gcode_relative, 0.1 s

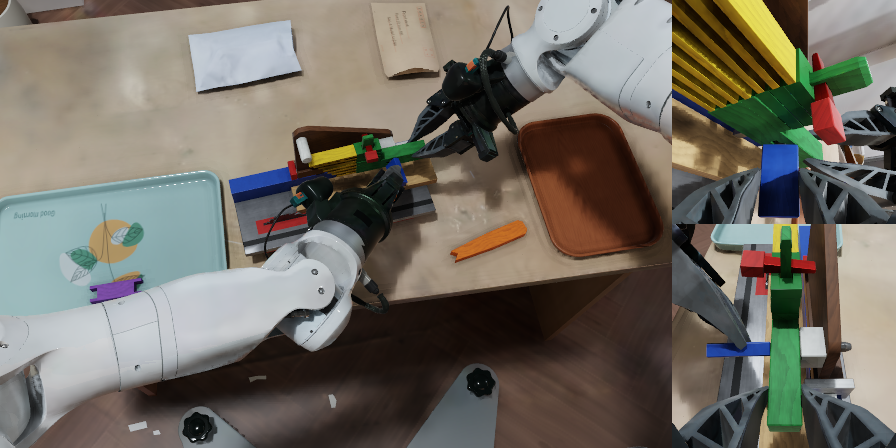R 525 -135 118, -8 70 -71, 99 11 0, 18. L 482 -89 114, 74 -57 -36, 7 -47 88, 21. Camera 87 43 824, 43 -6 -90, -14 -99 0

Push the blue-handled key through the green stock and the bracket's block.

T1 G91 G1 X0.0 Y0.0 Z0.0 A0.0 B0.0 C0.0 S0.0
T2 G91 G1 X-0.1 Y-0.1 Z-0.5 A-5.9 B-0.6 C0.1 S0.0
